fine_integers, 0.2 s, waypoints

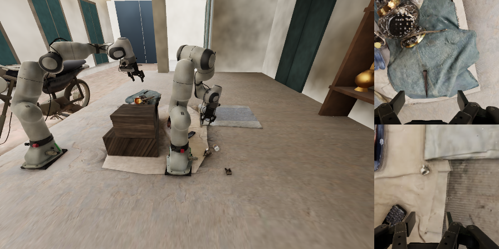R 391 -671 82, 1 19 -98, 5 -98 -19, 56. L 537 -60 415, 29 -8 -95, 26 97 0, 88. Camera -814 -565 745, 87 5 -49, 5 -100 0
39111,-67066,8204,-29470,-735,-195,5580,53665,-6018,41507,3740,28130,-564,8780

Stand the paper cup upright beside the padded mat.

35079,-68838,8507,-29677,-1003,-1453,5516,53657,-6035,41504,3736,28139,-578,8775
